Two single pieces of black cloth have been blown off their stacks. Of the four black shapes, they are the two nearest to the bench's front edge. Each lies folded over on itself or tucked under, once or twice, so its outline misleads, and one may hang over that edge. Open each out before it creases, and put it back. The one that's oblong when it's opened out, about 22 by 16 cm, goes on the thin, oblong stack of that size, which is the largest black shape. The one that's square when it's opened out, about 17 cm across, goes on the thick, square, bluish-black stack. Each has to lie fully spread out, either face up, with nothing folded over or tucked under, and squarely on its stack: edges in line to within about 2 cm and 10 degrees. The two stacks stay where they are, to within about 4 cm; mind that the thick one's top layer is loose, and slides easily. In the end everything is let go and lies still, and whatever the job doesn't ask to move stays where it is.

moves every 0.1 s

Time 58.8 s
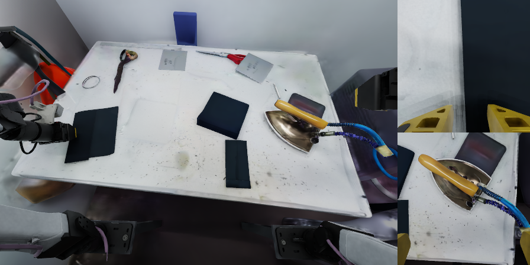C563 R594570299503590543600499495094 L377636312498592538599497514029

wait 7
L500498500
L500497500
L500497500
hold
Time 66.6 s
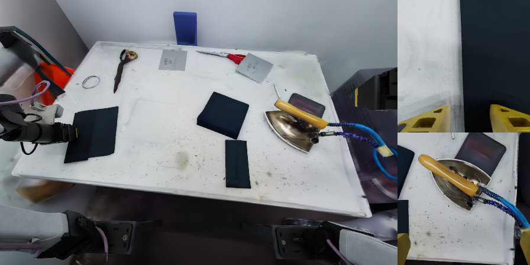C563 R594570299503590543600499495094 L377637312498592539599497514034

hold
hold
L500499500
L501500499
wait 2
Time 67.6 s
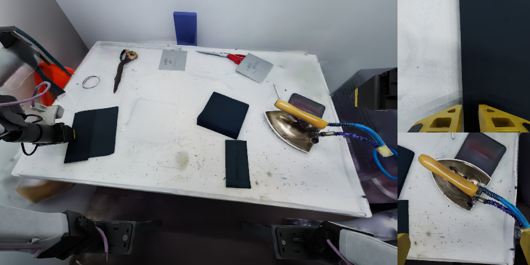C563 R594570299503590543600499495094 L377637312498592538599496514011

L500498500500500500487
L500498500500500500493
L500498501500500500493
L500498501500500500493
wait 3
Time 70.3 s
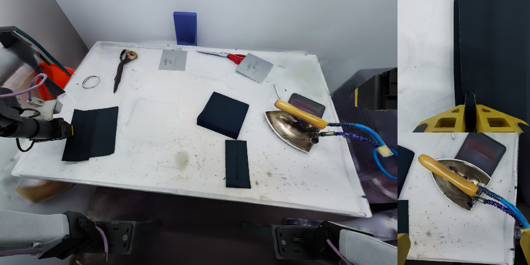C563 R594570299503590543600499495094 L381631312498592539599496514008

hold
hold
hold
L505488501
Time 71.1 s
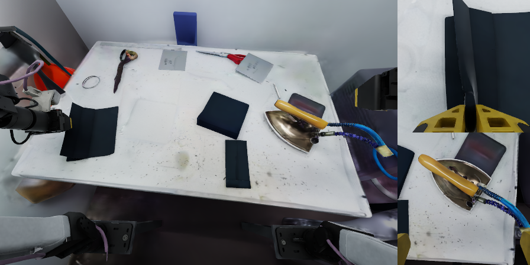C563 R594570299503590543600499495094 L386621315497591541599498512008

L510495496498498499493
L502503494497497498493
L499504495498498499493
L499504497
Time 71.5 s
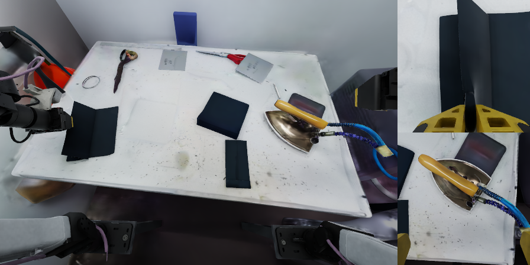C563 R594570299503590543600499495094 L388620314497592539599497514008

L499503498
L499503498
L500503498
L500503499
L501503499
L501503499
L501503499
L501503499
L500502499
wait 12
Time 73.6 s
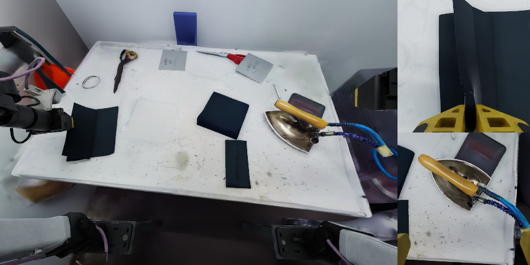C563 R594570299503590543600499495094 L388620314497592539599497514008

hold
hold
hold
hold
hold
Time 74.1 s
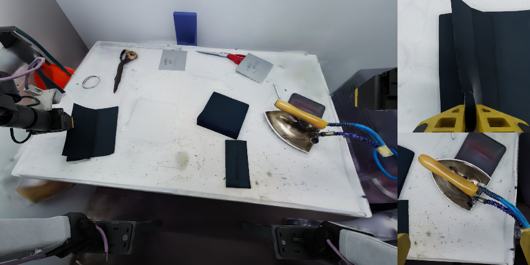C563 R594570299503590543600499495094 L388620314497592539599497514008

hold
hold
hold
hold
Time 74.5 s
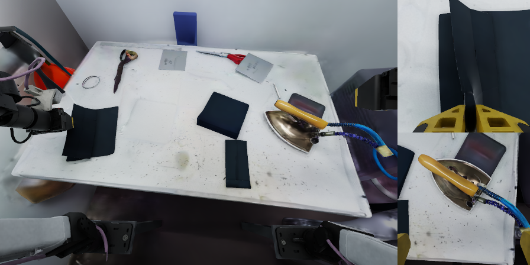C563 R594570299503590543600499495094 L388620314497592539599497514008

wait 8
L490510502
L481520504
L482518503
L482518501
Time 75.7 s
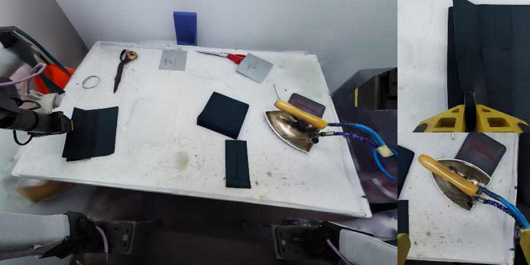C563 R594570299503590543600499495094 L383626314497593537599497516008

L486515501502502501493
L486517501502502500493
L490514501
L493512501502503500493
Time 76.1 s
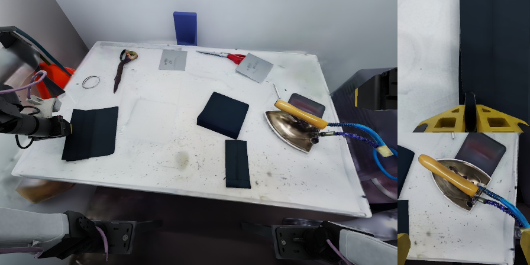C563 R594570299503590543600499495094 L379631314497593537599497516008

L495509502502503500493
L495510501502502500493
L495510500
L496509500
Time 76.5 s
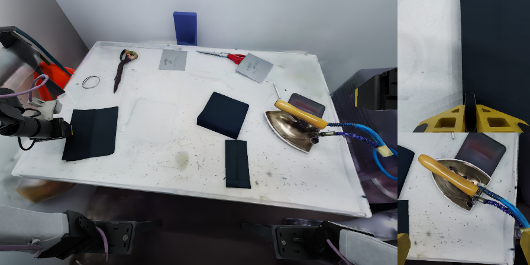C563 R594570299503590543600499495094 L378634314496593537599497516008

L497508500
L498508500
L499508499
L499506499
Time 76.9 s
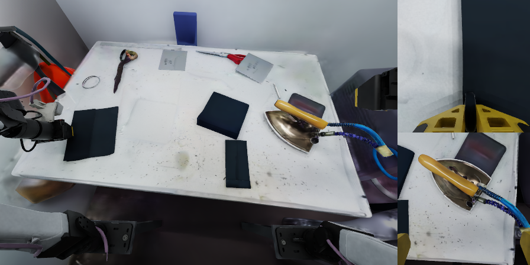C563 R594570299503590543600499495094 L377636314496592538599498516008

L500503500
hold
hold
hold
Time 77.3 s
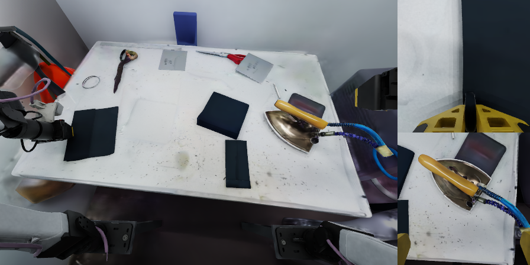C563 R594570299503590543600499495094 L377636314496592538599498515008

L501502499
L501502499
L501502499
hold
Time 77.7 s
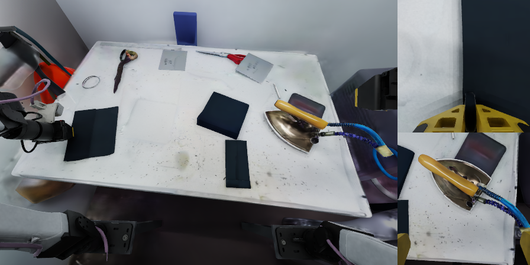C563 R594570299503590543600499495094 L377637314497592539599497514008

hold
hold
L500500500500500500523
L500500500500500500523
L500500500500500500518
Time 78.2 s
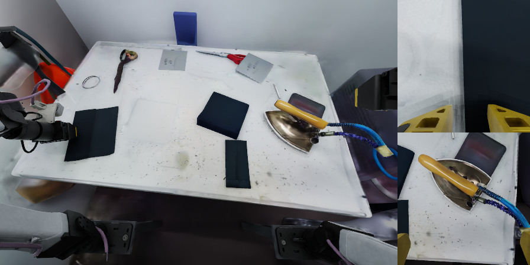C563 R594570299503590543600499495094 L377637314497592539599497514029

hold
hold
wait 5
L500500500500500500485
L500500500500500500485
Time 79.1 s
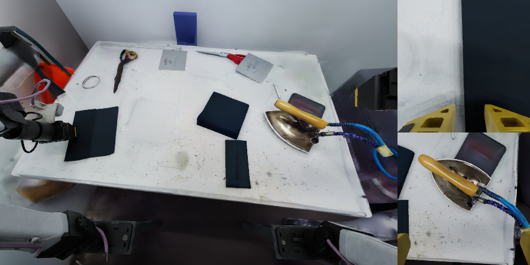C563 R594570299503590543600499495094 L377637314497592539599497514020

L500500500500500500491
hold
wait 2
L500500500500500500494
L500500500500500500494
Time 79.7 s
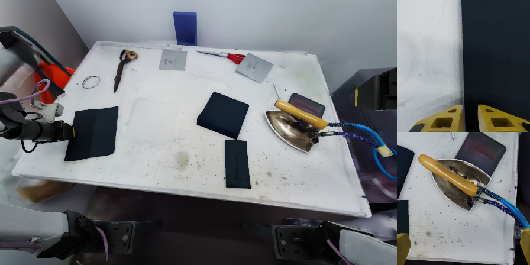C563 R594570299503590543600499495094 L377637314497592539599497514011

hold
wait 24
L501493500
L503486500
L507479501
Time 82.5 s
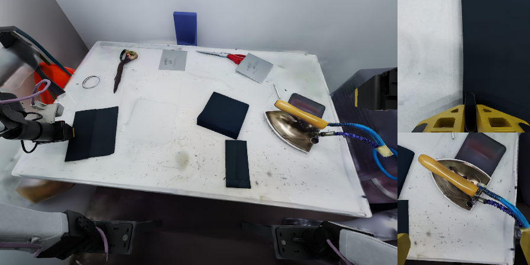C563 R594570299503590543600499495094 L377637313498593538599496514010

L511473502
L507472505
L504475506502499502500
L501482505
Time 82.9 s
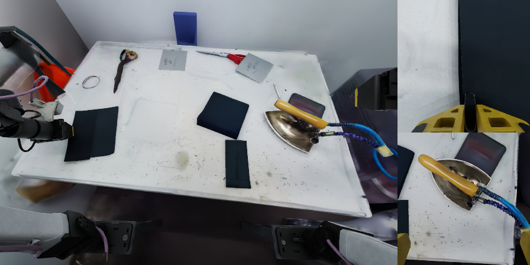C563 R594570299503590543600499495094 L379634313499593537599496513010

L500485504
L500485505
L499485505502499502500
L499486505502499502500
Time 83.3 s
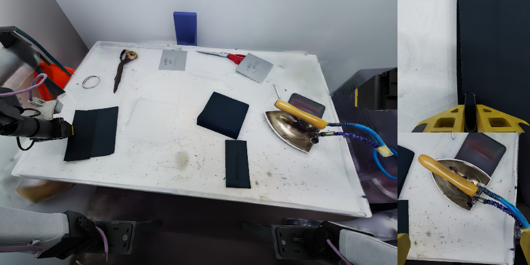C563 R594570299503590543600499495094 L380632313499593538599496514010

L498490503
L499496501
hold
L500502499
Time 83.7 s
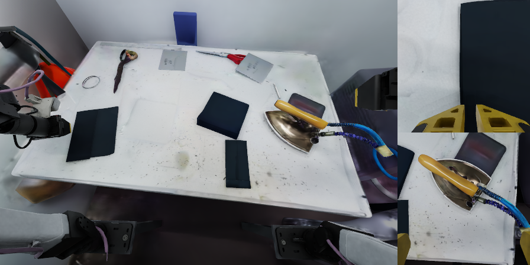C563 R594570299503590543600499495094 L379630314497592538599497515010

hold
hold
hold
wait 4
L500501500500500500521
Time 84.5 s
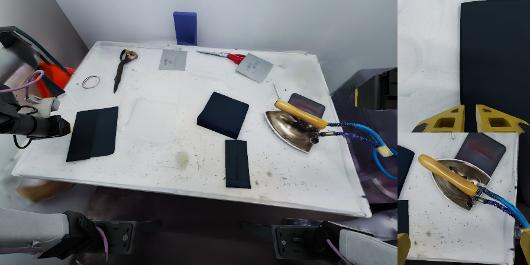C563 R594570299503590543600499495094 L379630314497592538599497515014

L500501500500500500521
L500501500500500500512
hold
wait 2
L500506499
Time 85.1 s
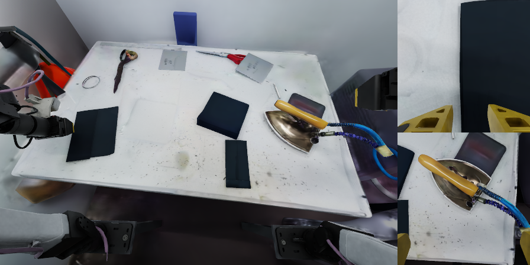C563 R594570299503590543600499495094 L379630314497592538599497515030

L499510499
L499514498
L499515497
L499516497
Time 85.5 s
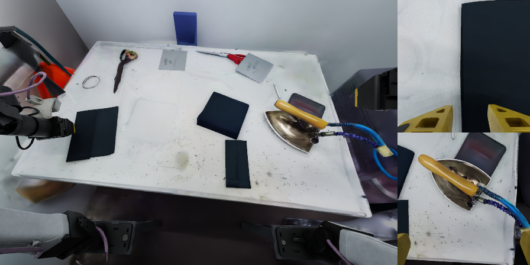C563 R594570299503590543600499495094 L379631314497592539599497515030

L500517497
L500517497
L501517497
L500514497
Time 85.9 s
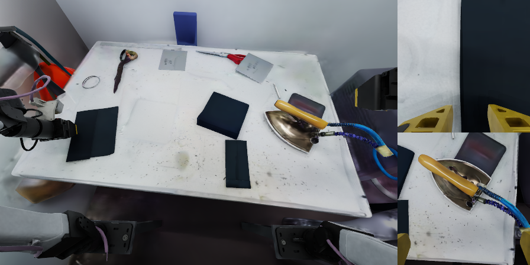C563 R594570299503590543600499495094 L379634314497592539599497515030

L501511497
L500509497
L501509497
L501509496
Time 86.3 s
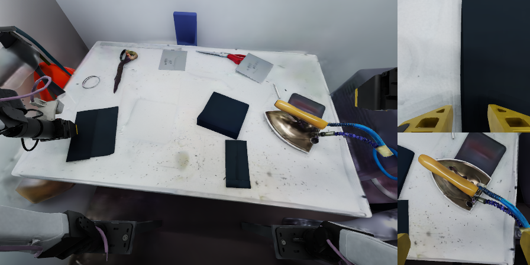C563 R594570299503590543600499495094 L379634315496592540599498515030

L501509496
L501508496
L501505498
L501502499
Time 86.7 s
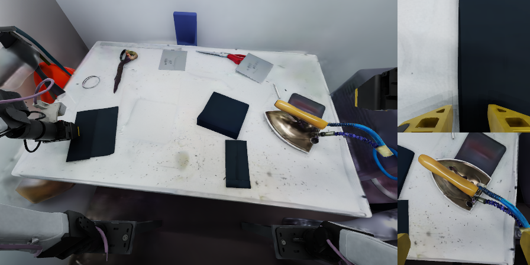C563 R594570299503590543600499495094 L379636314497592538599497515030

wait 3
L500500499
L499500499
L499500499501501500487
L499499499501500500487
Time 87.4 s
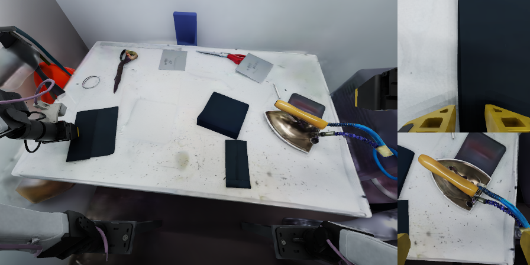C563 R594570299503590543600499495094 L379637313497592538599497514021

L499499499501500500492
hold
L499498501
L499498501
L500498501501500500483
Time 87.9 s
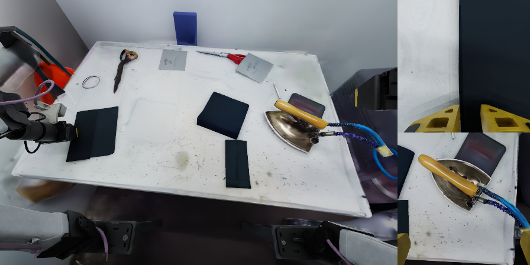C563 R594570299503590543600499495094 L379637313497592538599497514013

L500498500500500500483
L500498500500500500493
L500498500500500500493
L500498500500500500493
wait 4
L500499500500500500519
L500498500500500500519
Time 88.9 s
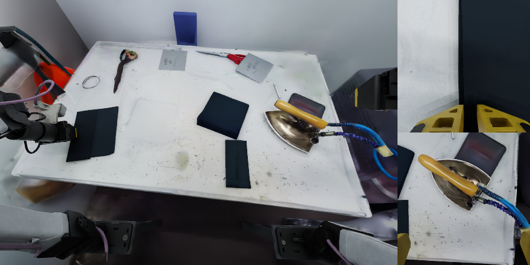C563 R594570299503590543600499495094 L379637313498592538599497514018

L500498501500500500515
L500498501
L499498502
L499498502
L499498502
L499498502
L499497502
L499497502
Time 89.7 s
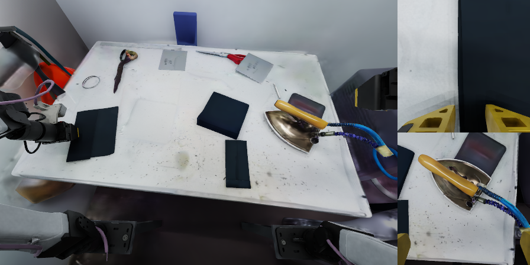C563 R594570299503590543600499495094 L379637313498592538599496514026

L499497501
hold
hold
hold
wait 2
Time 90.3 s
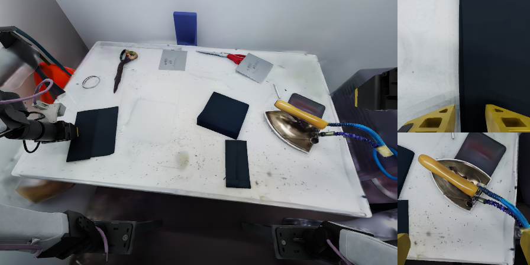C563 R594570299503590543600499495094 L379636313498592538599497514026

L500500500500500500475
L500500500500500500475
L500500500500500500490
L500500500500500500494
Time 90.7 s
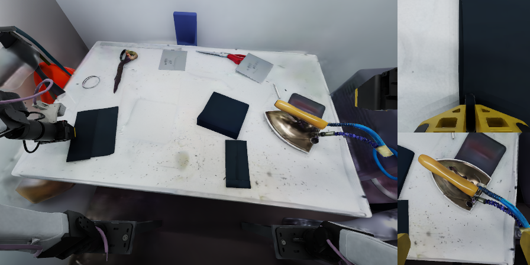C563 R594570299503590543600499495094 L379636313498592538599497514007

L500500500500500500494
L500500500500500500494
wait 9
L500498500
L500496500
L500494500
L500494500
L500496500
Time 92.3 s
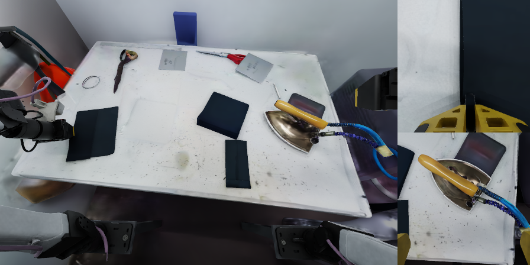C563 R594570299503590543600499495094 L379635314497592539599497514007

hold
hold
hold
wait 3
L502495500
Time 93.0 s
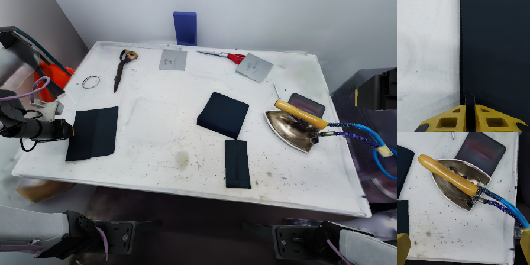C563 R594570299503590543600499495094 L379634313498592538599497514007

L504490501
L508486501
L510485502
L509491501
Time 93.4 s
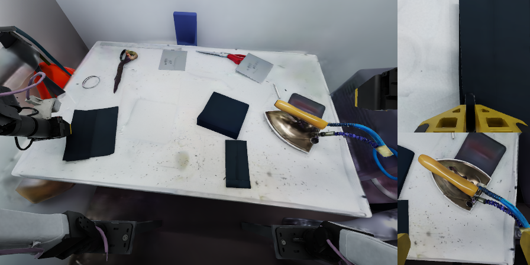C563 R594570299503590543600499495094 L379630313497592539599497514007

L507497500
L504501499
L503502499
L502501500
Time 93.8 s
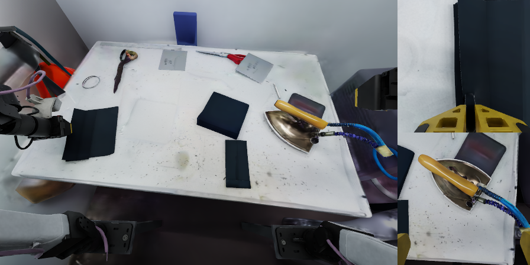C563 R594570299503590543600499495094 L381629314498592539599497513007

L502501500
hold
hold
hold
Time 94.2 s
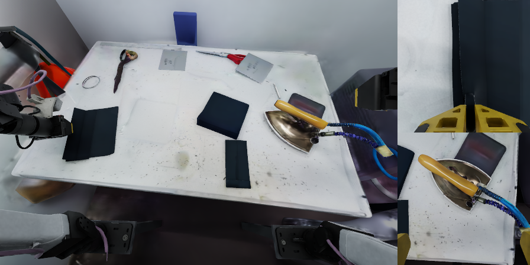C563 R594570299503590543600499495094 L381629314498592539599496514007

hold
hold
hold
hold
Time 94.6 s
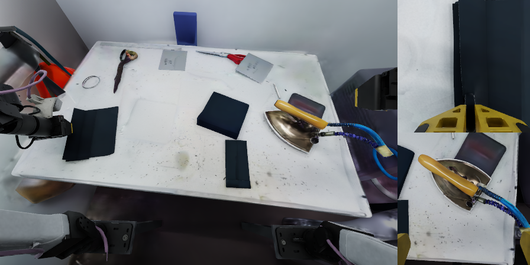C563 R594570299503590543600499495094 L381629314497592538599497515007

hold
L504498501499500508495
L508495501498500516495
L511495501497500523495
L509497500496499526495
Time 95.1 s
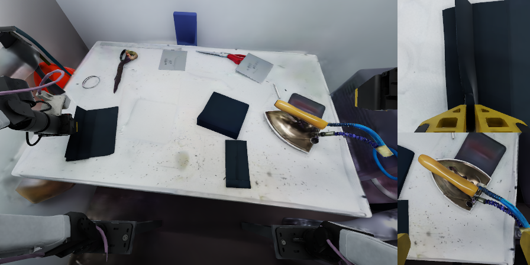C563 R594570299503590543600499495094 L386627315485592537599511511007

L504500499496497528495
L502501499496496530495
L501501499497495531495
L500499499498494531495
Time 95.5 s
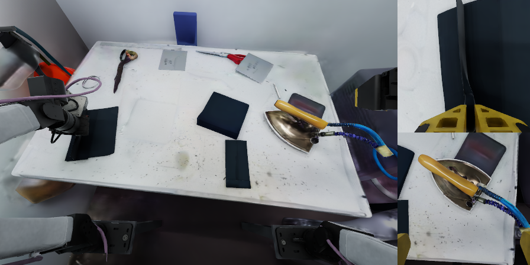C563 R594570299503590543600499495094 L392628316462587533592538506007

L499500499498494531495
L498502499498494530495
L495505497498494524495
L494507496498494520495
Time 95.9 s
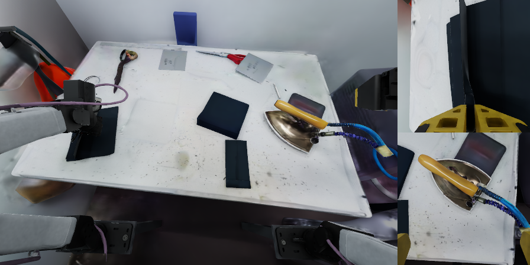C563 R594570299503590543600499495094 L395628317442575532580560505007

L494507495499494517495
L496508496499495516495
L498509496498496513495
L498509495498496510495
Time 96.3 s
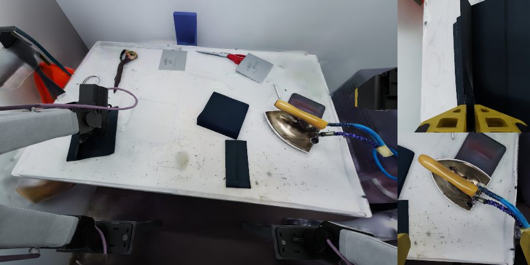C563 R594570299503590543600499495094 L396628317432567530572570506006

L498509496498496509495
L498509496499497508495
L498508496499497506495
L496507496499497505495
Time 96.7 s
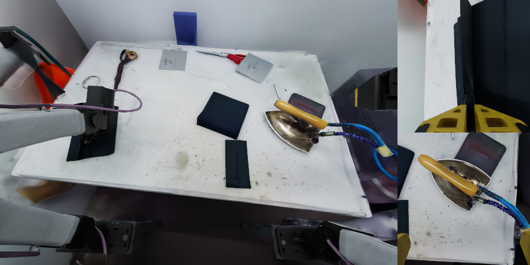C563 R594570299503590543600499495094 L397629318429564530568573506006

L495507495499497504521
L495507495498498503521
L496507495498498503516
L496508495498498503500
